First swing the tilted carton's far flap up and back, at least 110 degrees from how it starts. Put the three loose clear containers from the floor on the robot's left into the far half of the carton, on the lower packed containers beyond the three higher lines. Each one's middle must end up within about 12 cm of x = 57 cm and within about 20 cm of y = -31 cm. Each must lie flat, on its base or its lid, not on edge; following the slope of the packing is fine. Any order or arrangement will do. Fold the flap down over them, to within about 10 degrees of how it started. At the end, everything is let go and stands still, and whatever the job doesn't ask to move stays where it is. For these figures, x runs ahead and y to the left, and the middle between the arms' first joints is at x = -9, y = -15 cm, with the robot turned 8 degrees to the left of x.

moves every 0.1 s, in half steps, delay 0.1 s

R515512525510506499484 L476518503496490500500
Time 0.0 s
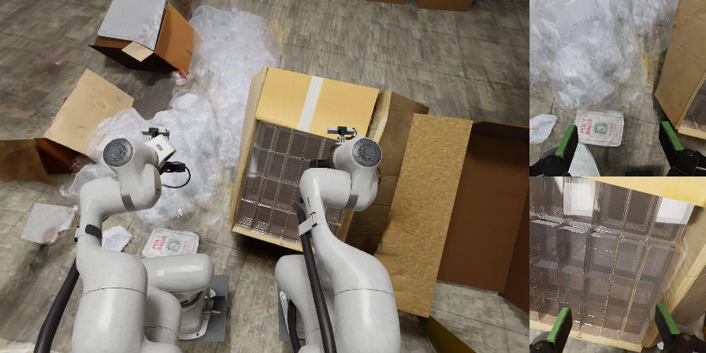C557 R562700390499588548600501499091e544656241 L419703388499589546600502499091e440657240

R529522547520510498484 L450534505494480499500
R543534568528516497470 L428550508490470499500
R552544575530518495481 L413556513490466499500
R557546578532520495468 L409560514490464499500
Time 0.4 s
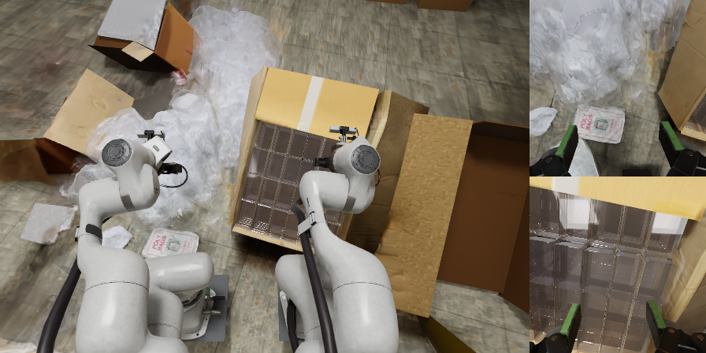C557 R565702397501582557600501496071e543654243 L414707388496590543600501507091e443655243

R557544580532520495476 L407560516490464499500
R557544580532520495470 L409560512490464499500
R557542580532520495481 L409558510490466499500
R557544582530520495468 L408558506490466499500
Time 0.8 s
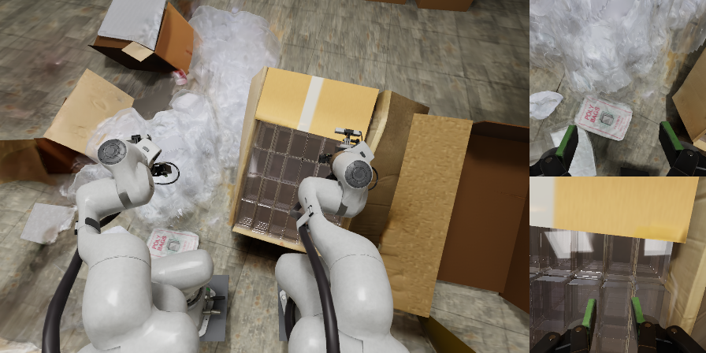C557 R572708408509570570599501486039e542646253 L402716388491592537597500524091e447648251

R555544585530520495476 L408556502490466499500
R552548587526518495477 L407556500490466499500
R548552591522516496488 L409554498490466499500
R540556594514510497489 L409552496492466497500
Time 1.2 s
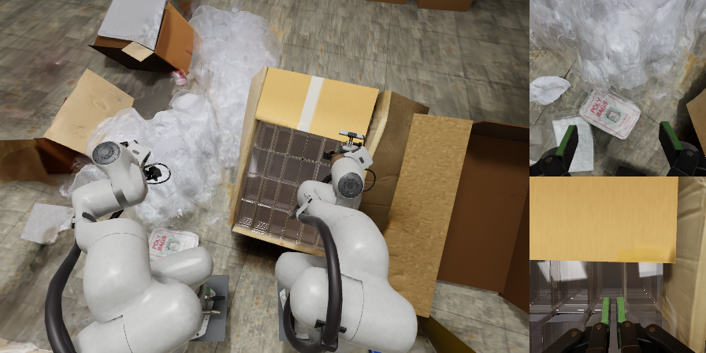C557 R579714418518558580597501477007e543636272 L390726386487594530592500539091e448642261

R539556600508508499500 L407550494492466497500
R534546593504504500500 L407550492492466497500
R529536585 L406552488492466499500
R519520562 L408552486492466499500
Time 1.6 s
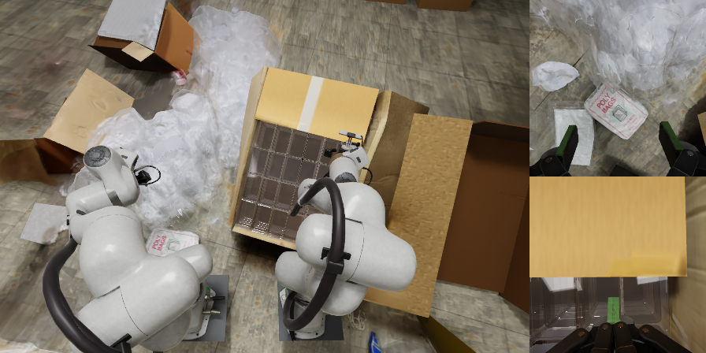C557 R584722429521555581597501474000e546630295 L379734383486596524584499554091e446637271

R511506543 L408554484494468499500
R504466520 L409554480494468497500
R498432504506500499500 L411554475494468497500
R495406488506500499500 L419546479494472499500
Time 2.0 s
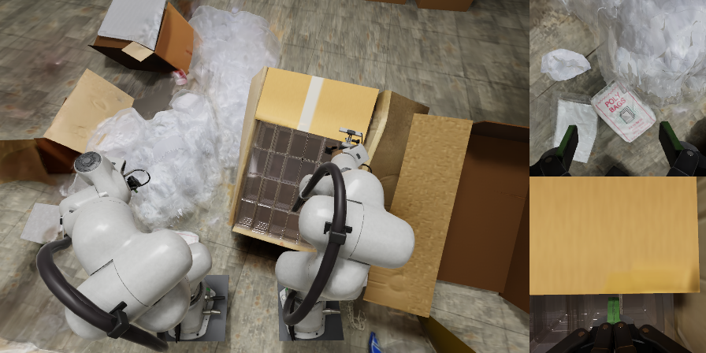C557 R586724434521555581597501474000e548630303 L368743379485597518575499566091e443633280

R491394475504500502500 L428540482494476499500
R488388463504500500500 L436534485496478500500
R491394469506500499500 L449524491496482500500
R493386473508502497500 L450524487498484500500
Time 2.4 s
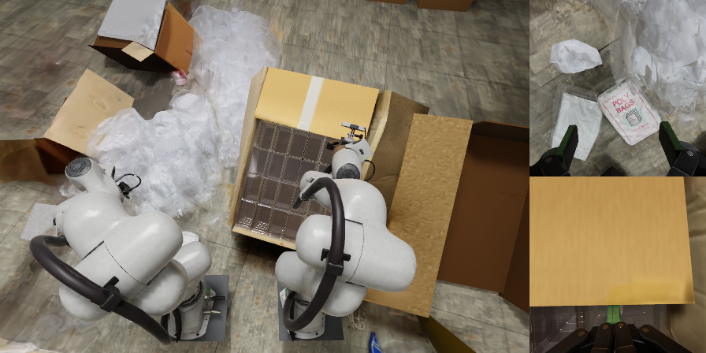C557 R585716432521554581597502474000e546630293 L360749375486598514567499574091e439631287

R497388474 L448524485498482500500
R499388476 L444528482498482500500
R500406480 L450524485498484502500
R503404488 L452524485498484502500
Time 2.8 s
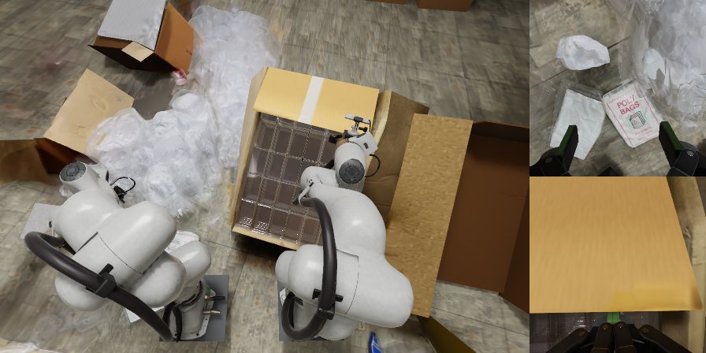C557 R584699428522551583597501474000e542633278 L355754371487598511561499579091e435630292

R503402494 L452526483498482500500
R506396499 L449528477496482500500
R506410501 L454524483498484500500
R507408509 L452526481498484500500
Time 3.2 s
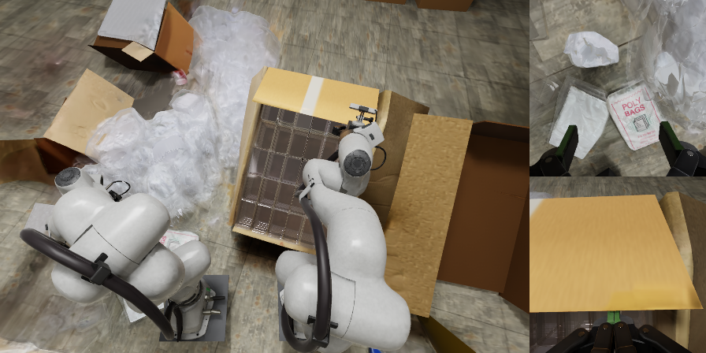C557 R584687427522551583596501474000e539636270 L350758367487599509555499584091e432630296

R508406515 L452528481498482500500
R510400521 L449530477498482500500
R508414521 L456524483498484500500
R509414527 L456526481500484500500
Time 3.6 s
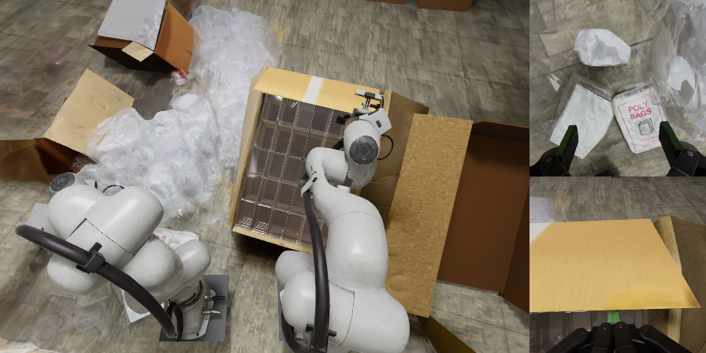C557 R585674429522550583596501473000e539637268 L345762363488599506548500588091e428630300

R510414535 L455528479500482500500
R513408545 L455530475500480500500
R511422543 L460526480500484500500
R512426555 L460526480500484500500
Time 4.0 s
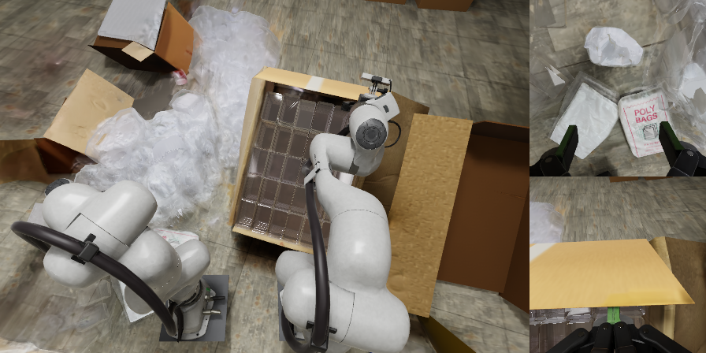C557 R587662432523550583596501473000e539636270 L341766358489599505542501591091e424631303

R515426563 L459528478500482500500
R516422571 L457530472500480500500
R513432563 L461526478500484500500
R514436571 L459526476500484500500
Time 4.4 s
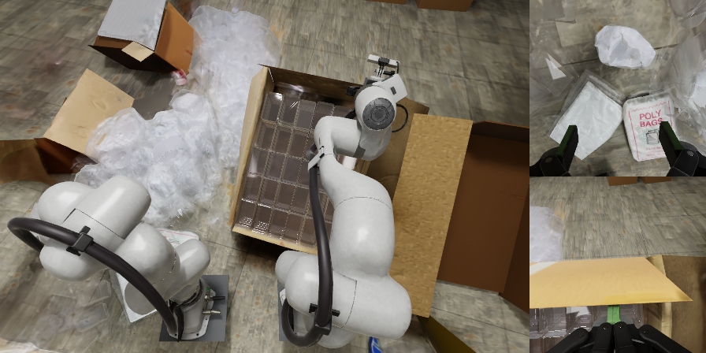C557 R589652438524550583596501472000e541634276 L338771353490599503535501594091e421631306

R515438579 L459528474502482500500
R517434587 L457532470502482500500
R514446577 L461526474500486500500
R517450583 L458534464500484500500
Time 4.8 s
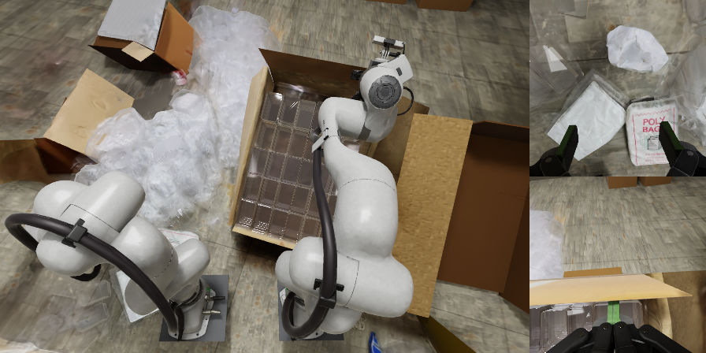C557 R592644447524550583596501472000e543632284 L335775349491600502526500597091e417632309

R518452589 L453542455500480500500
R522454596 L447550441500476498500
R525454604 L446558431498476498500
R525462606 L446560429498476498500
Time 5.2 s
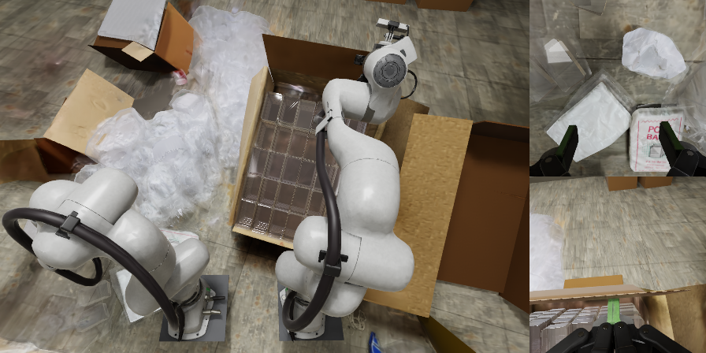C557 R594639455524550583596501472000e545630293 L331780343493600502517500599091e412634312

R525468606 L448560429498476498500
R522474594 L450560429500474498500
R517480583 L452560429500474498500
R510482559 L454560430500474498500
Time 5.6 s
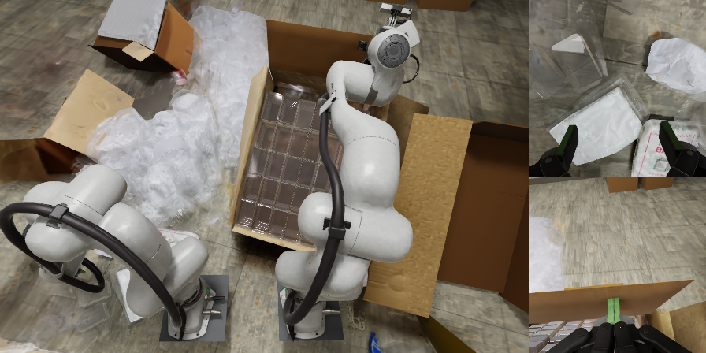C557 R598636468524551583596502472000e548630306 L326788331496600500503500600091e404638317

R504486538 L458560432500476500500
R494466499496496500500 L464554442500480500500
R487448469494496501500 L468548449500482500500
R480430444492496503500 L469544455500484500500
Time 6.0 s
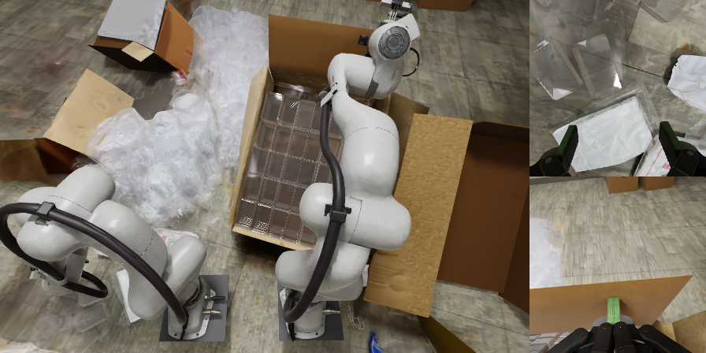C557 R599634474524551583596502472000e549631312 L323797318498600499487501599091e395643319

R480438446494496503500 L473532471502488502500
R486438459486496503500 L472536461502486502500
R489440477479496506500 L472544449502482502500
R496438496473496507500 L473552435502478502500
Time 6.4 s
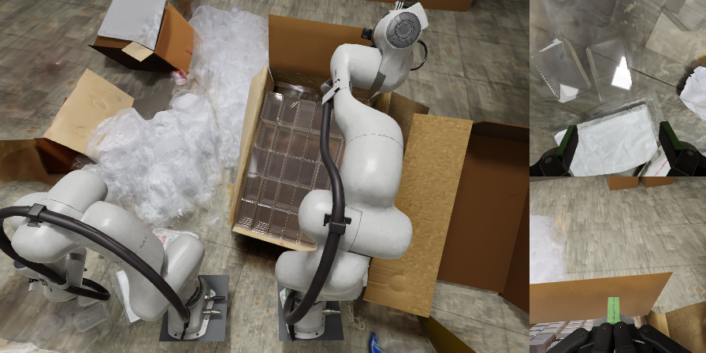C557 R597626467523553582596502472000e549630308 L321802313500600499480501598091e390646319

R499436510473496507500 L474558428500478502500
R500450522480494504500 L476546448500484502500
R501468528488494501500 L477542456500486502500
R501484526494496501500 L478534466500486502500
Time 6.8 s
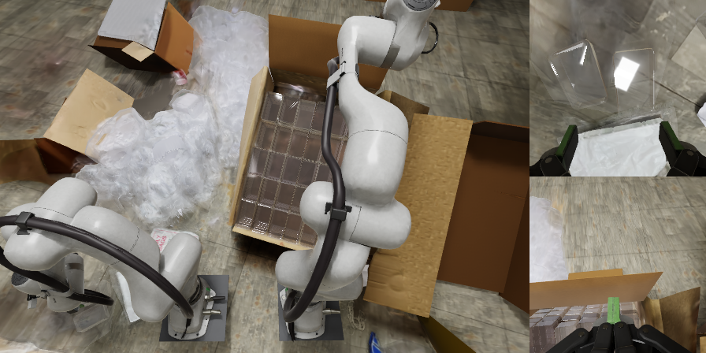C557 R597618464520564574596502472000e550631314 L320810301501600499468501595091e382651316

R500492520 L478532468502488504500
R497492512 L479528470502490504500
R497492506 L482520480502494504500
R496490502 L482516482500494504500
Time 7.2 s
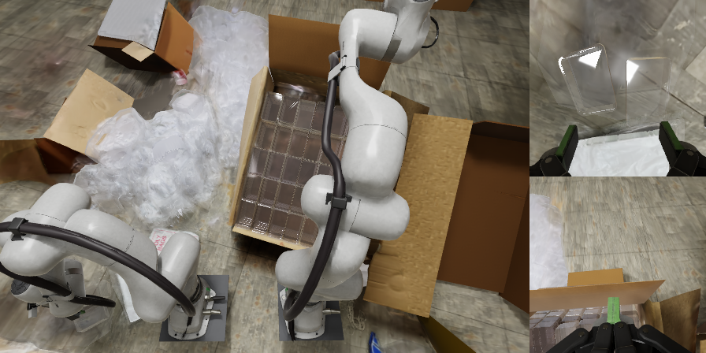C557 R597618467520565573596502472000e551632319 L320814297501600500462501592091e379654314

R498492502 L481514488500496504500
R498496500 L481514488500496504500
L483514488500496504500
L482514486500494504500
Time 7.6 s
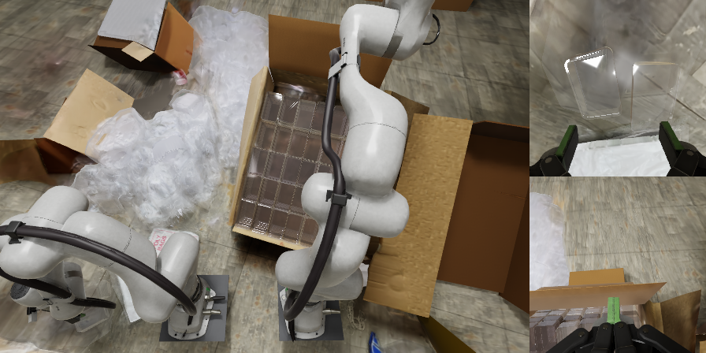C557 R597616467519566573596502473000e551632320 L320816294502600500459501591091e377656313

L482514484500494504500
L483512488
L483508494
L484506498
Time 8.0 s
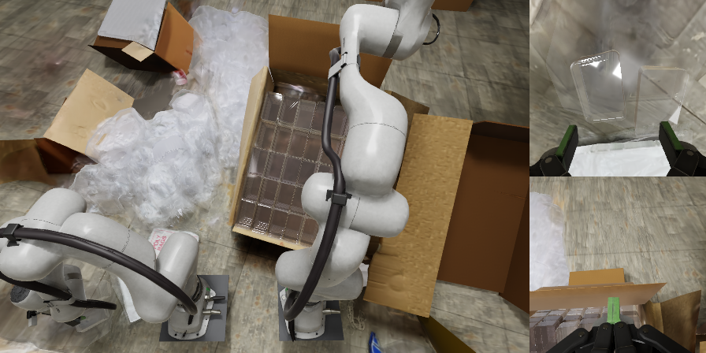C557 R597616467519566573596502473000e551632320 L320817292502600499456501590091e375657312

L484504502
L484502502
L484502502
L486502500
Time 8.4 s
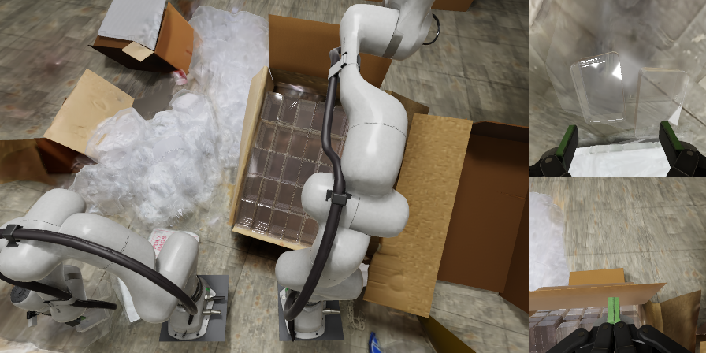C557 R597616467519566573596502473000e551632320 L319818292501600499456501590091e375658312

L492502499
L496502498
hold
hold
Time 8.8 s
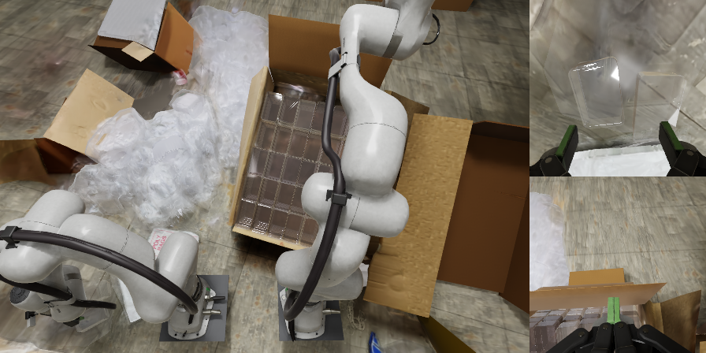C557 R597616467519566573596502473000e551632320 L317818291500600500456500590091e374658311

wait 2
L501516476500492500500
L501534452500484500500
L501550432500480500500
L500574442500484498500
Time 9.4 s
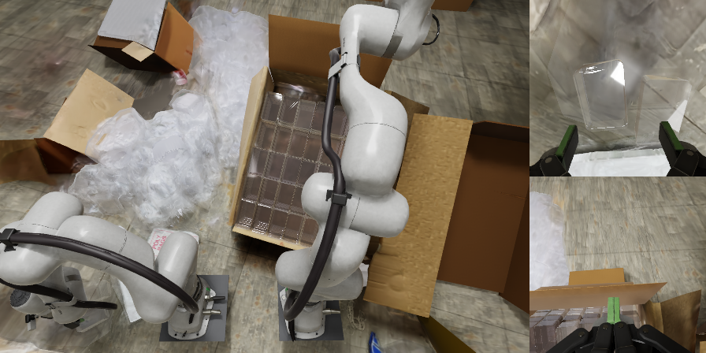C557 R597617467519566573596502473000e551632320 L318819289500600500453500588091e373659311

L496590462500488498500
L494582483500494500500
L492578497
L492570501
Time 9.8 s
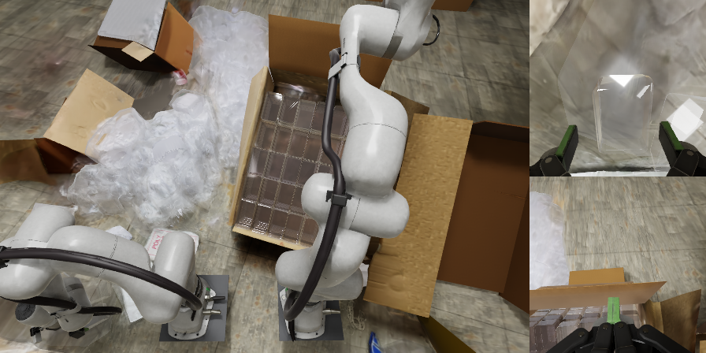C557 R597617467519566573596502473000e551632320 L319829281500600500447500585091e367667305

L490558501
L492548499
L492530497
L494516497
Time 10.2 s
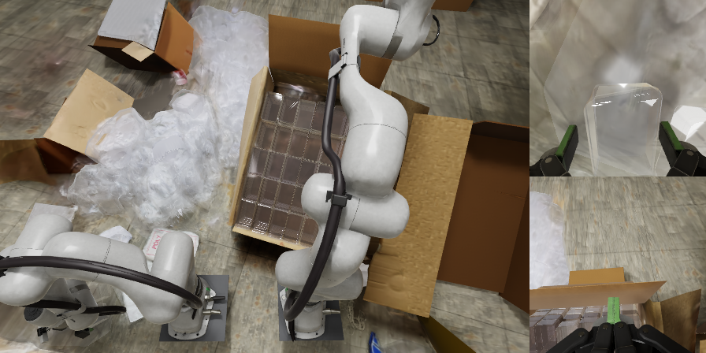C557 R597617467519566573596502473000e551632320 L318839282500600500446500584091e362675303

L494506499
L494500501
L496498500
hold
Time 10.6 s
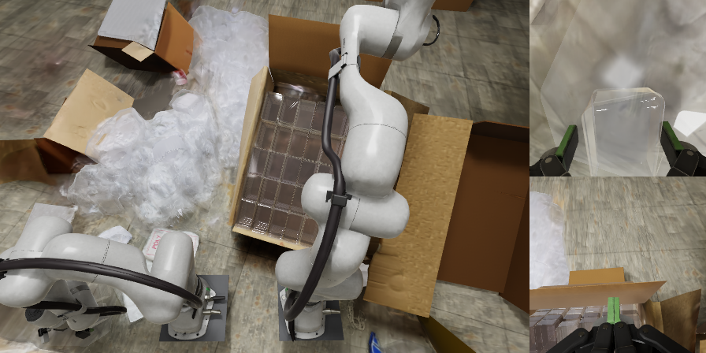C557 R597617467519566573596502473000e551632320 L318841282500600500446500584091e361677302

L498498498500500500460
L500498500500500500460
L500500500500500500460
L500500500500500500468
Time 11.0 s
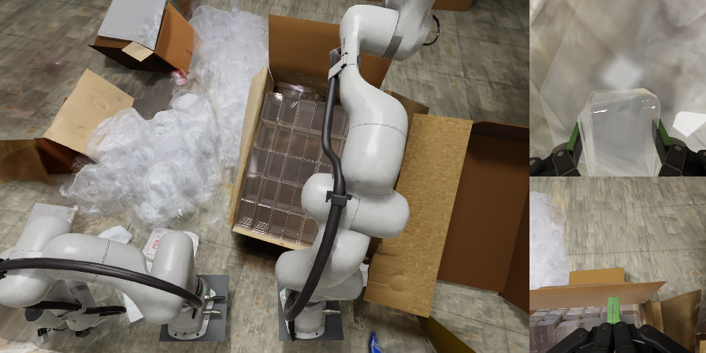C557 R597617467519566573596502473000e551632320 L317841282500600500446500584075e361677302

L502500500500500500473
L502500500500500500473
L502500500500500500473
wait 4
L502450500
L502400500
L502352500
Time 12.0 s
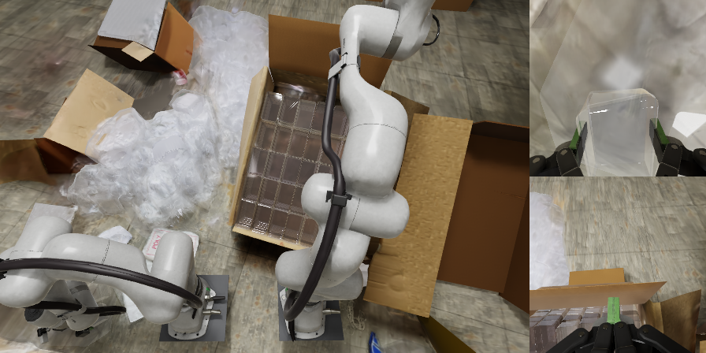C557 R597617467519566573596502473000e551632320 L317840281499600500446500584073e362675303

L511318507
L520350518503500494490
L529398523505498493490
L534446520505496491490
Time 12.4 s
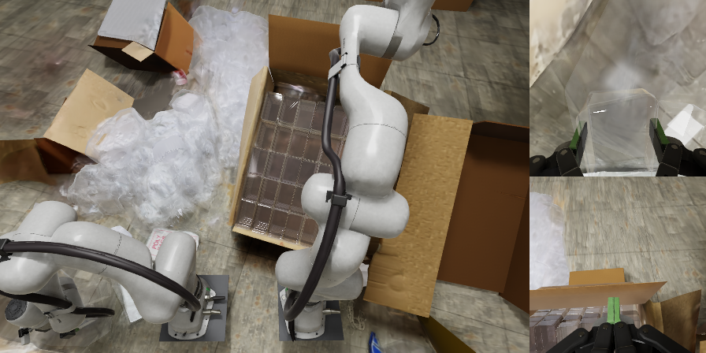C557 R597617467519566573596502473000e551632320 L313821280497600498448500585073e370663307

L536478512503496492490
L529488507501496492490
L523488508501498492490
L513486509
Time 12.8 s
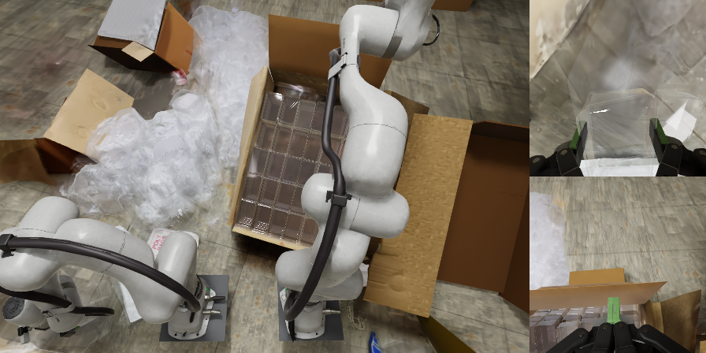C557 R597617467519566573596502473000e551632320 L316818281498600499447500585073e373659308

L507486509
L503488506
L502494502
L500498500
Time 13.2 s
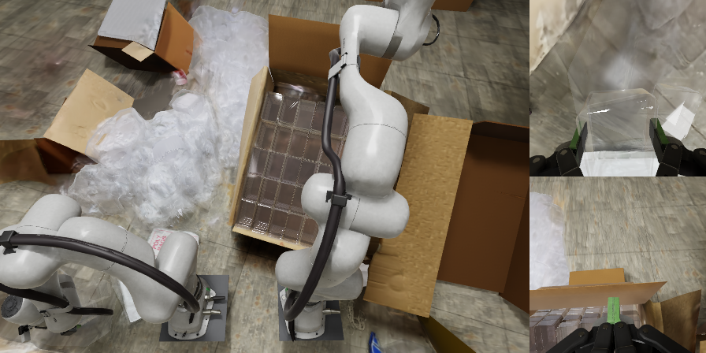C557 R597617467519566573596502473000e551632320 L317816282500600500447500585073e374658308

hold
hold
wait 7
L504476540500512502490
L513450581500524502490
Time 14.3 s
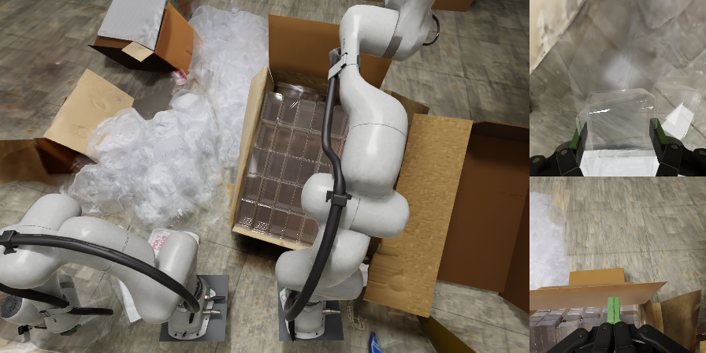C557 R597617467519566573596502473000e551632320 L318816282501600500447500585073e375656309

L521424618500532502490
L529404638500536504490
L541394640500536504490
L551390635500538504490
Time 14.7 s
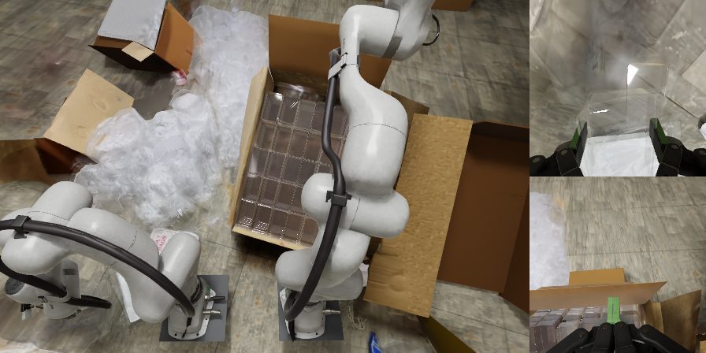C557 R597617467519566573596502473000e551632320 L318808298500600499462501592073e383651315

L560392628502538504490
L564394624502538504490
L567396621504538504490
L569396621505538506490
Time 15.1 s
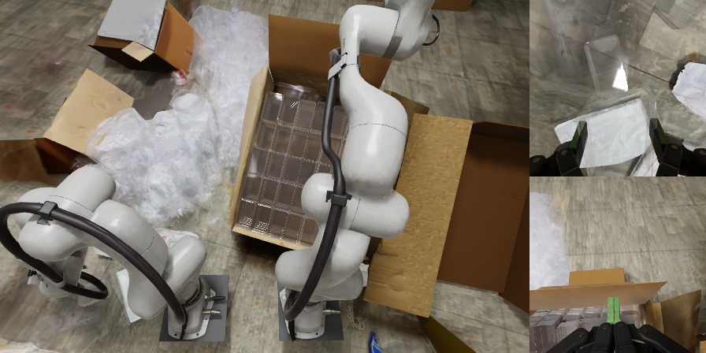C557 R597617467519566573596502473000e551632320 L323795316498600497480502598073e396642319

L573396621505540506490
L577396620505540506490
L579396618507540505490
L581396618507540505490
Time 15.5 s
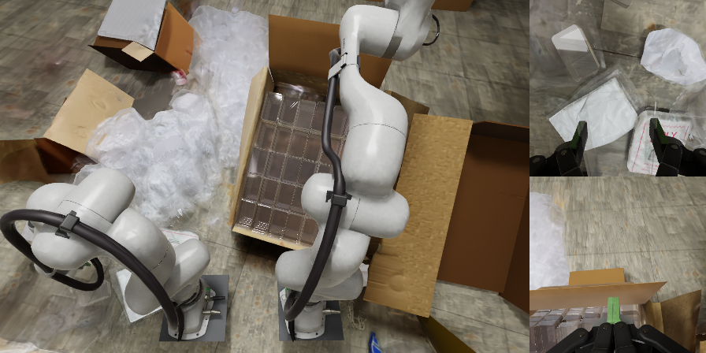C557 R597617467519566573596502473000e551632320 L333780337495600497504503600073e413634311

L583396616507542507490
L585396616507542507490
L589398613507542507490
L590400611507544507490
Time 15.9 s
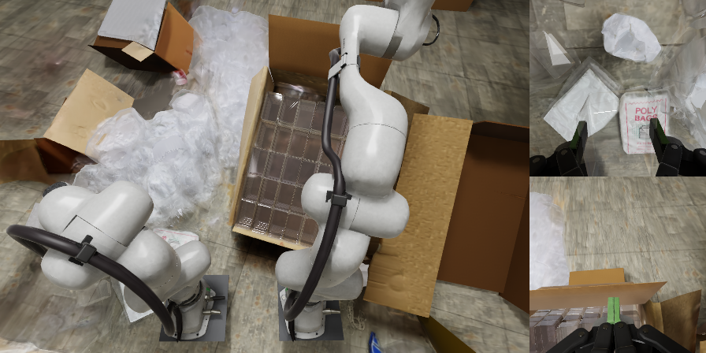C557 R597617467519566573596502473000e551632320 L344767355492600500526502597073e425631301

L592400607507544507490
L592402605507544507490
L594402603507546507490
L591402601507546507490
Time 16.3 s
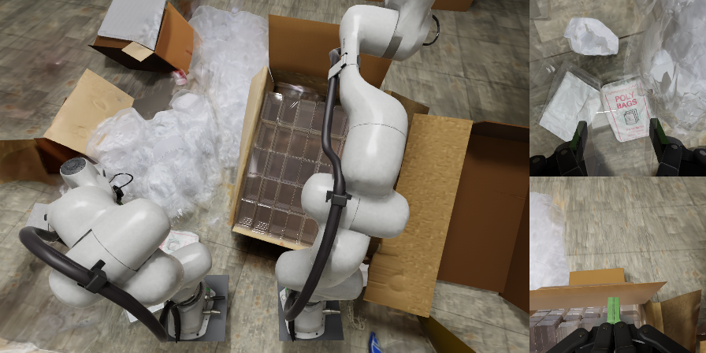C557 R597617467519566573596502473000e551632320 L357753372489599504546501589073e433630292

L591400601507548507490
L594398603507548507490
L596398602507546505490
L600400604508546503490
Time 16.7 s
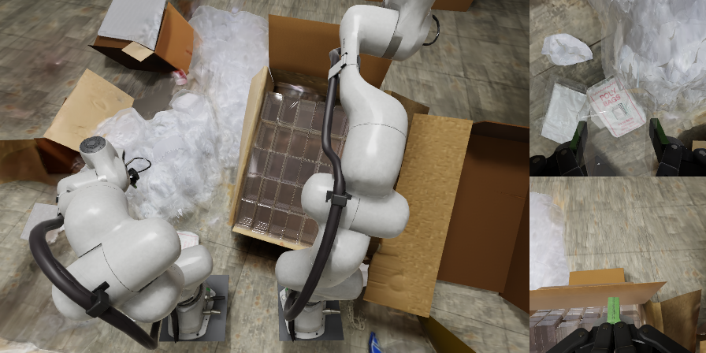C557 R597617467519566573596502473000e551632320 L371740386485598509564502577073e437631285

L603400602508546501490
L607402601508546501490
L609402599508546501490
L613404596508544501490
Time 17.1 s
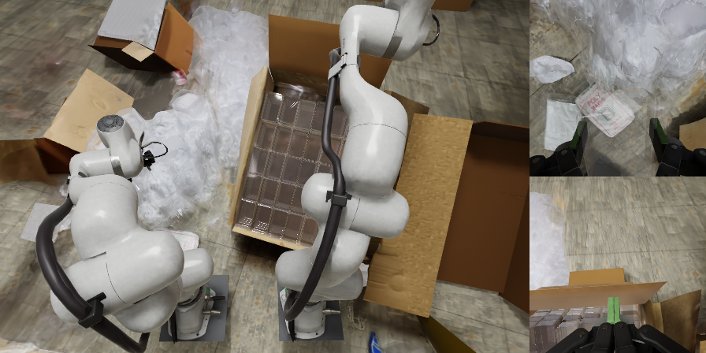C557 R597617467519566573596502473000e551632320 L384728399485598515577502563073e438632282

L604416583506540499490
L592430573506536499490
L583440565504532498490
L581448562504530498490
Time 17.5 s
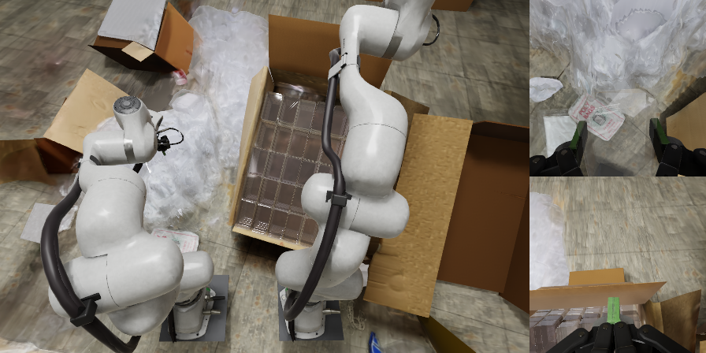C557 R597617467519566573596502473000e551632320 L400714411486596522589503546073e437632282

L583450561504530498490
L585454563504530498490
L589458565504530498490
L591462565504530496490
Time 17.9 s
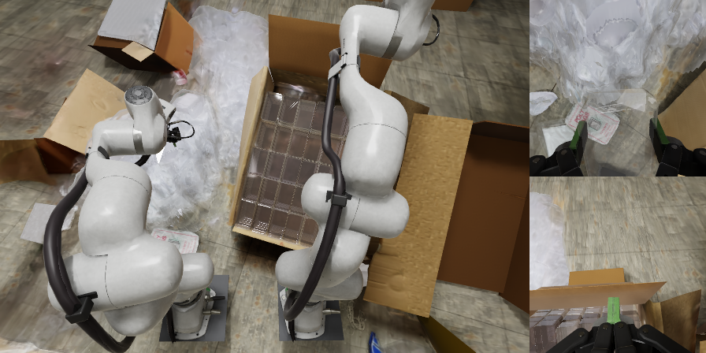C557 R597617467519566573596502473000e551632320 L411707417487596527594503535073e437632282

L593466564504530496490
L597472562504530496490
L599478562504530498490
L601482562504530498490
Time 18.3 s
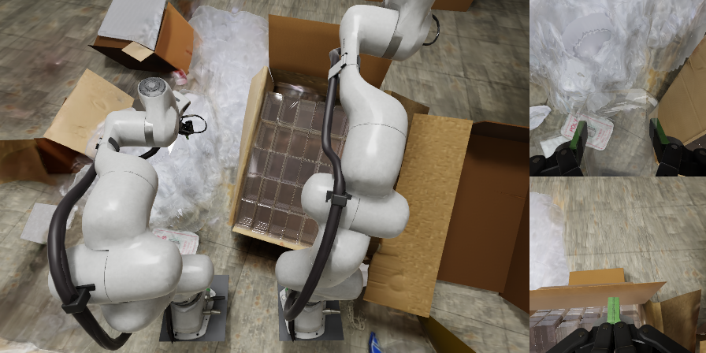C557 R597617467519566573596502473000e551632320 L422703423490595530597503525073e436632284

L605488561504530496490
L607492561506530495490
L607494561508530495490
L607496561508530495490
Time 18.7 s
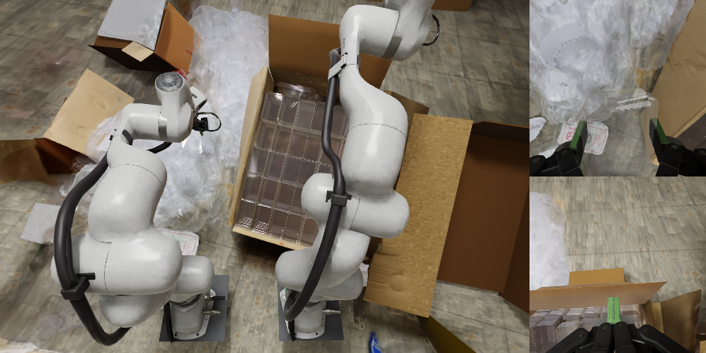C557 R597617467519566573596502473000e551632320 L435701428493595532599503512073e436631287

L609496561510530495490
L611496558510530495490
L612496554510528495490
L614496550509528493490
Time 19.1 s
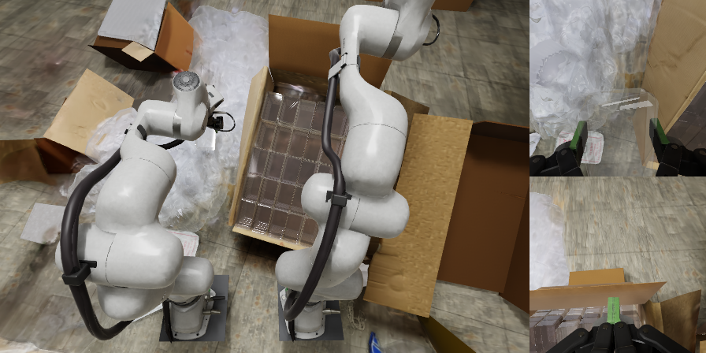C557 R597617467519566573596502473000e551632320 L451701433497594535600504499073e437630291

L616496548509528493490
L616496546509528493490
L617498544509528493490
L617498542507528493490
